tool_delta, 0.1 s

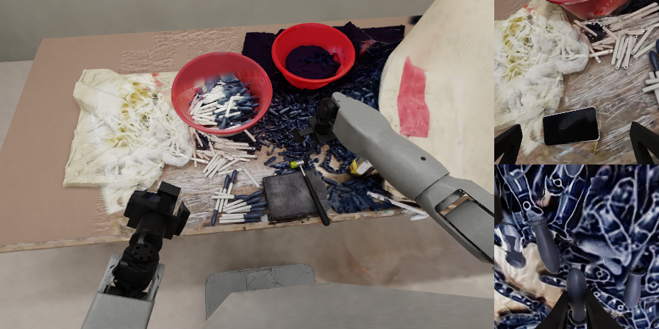R 254 792 455, 0 100 5, -34 -5 94, 15. L -214 603 172, -8 63 77, 88 41 -24, 89. Base. Head -6 66. Camera 841, 0 91 41, 100 0 0

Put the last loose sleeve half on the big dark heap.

R489505508501500498496 L500500500500500500499 B500500500
